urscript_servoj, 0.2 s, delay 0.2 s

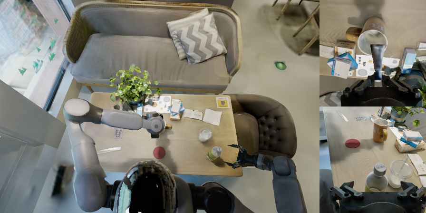R joints -141 32 86 104 33 14 -70, 239 -401 211, 34 68 -65, 93 -36 11, 99. L joints -29 -63 81 -117 31 15 75, 462 20 235, 51 -1 -86, -7 100 -5, 16. Camera 12 -33 1296, 44 3 -90, 3 -100 -2
servoj([-2.4561, 0.5533, 1.5029, 1.8086, 0.5735, 0.2490, -1.2141]) # right
rq_move(7) # right
servoj([-0.5011, -1.1002, 1.4086, -2.0357, 0.5432, 0.2692, 1.3144]) # left
rq_move(215) # left

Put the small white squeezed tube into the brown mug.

servoj([-2.4696, 0.5566, 1.4510, 1.7038, 0.6556, 0.3021, -1.2180]) # right
rq_move(5) # right
servoj([-0.5268, -1.1973, 1.4859, -1.9958, 0.5649, 0.2879, 1.2788]) # left
rq_move(254) # left
